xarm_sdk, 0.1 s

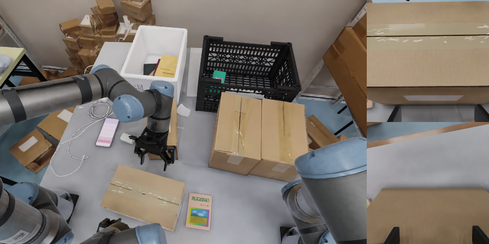R -16 123 163, 31 -4 -95, 13 99 0, 87. L 186 99 164, -55 8 -83, 14 99 0, 88. Camera -42 -47 902, 51 7 -86, 14 -99 0
right.set_servo_cartesian([-16.3, 122.7, 162.7, -179.8, 18.3, 172.6])
right.set_gripper_position(844)
left.set_servo_cartesian([186.0, 98.8, 164.2, 180.0, -34.0, 172.2])
left.set_gripper_position(850)

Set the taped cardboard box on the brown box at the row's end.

right.set_servo_cartesian([-13.5, 122.7, 149.7, -179.8, 18.4, 172.7])
right.set_gripper_position(848)
left.set_servo_cartesian([183.0, 98.9, 150.2, 180.0, -34.3, 172.2])
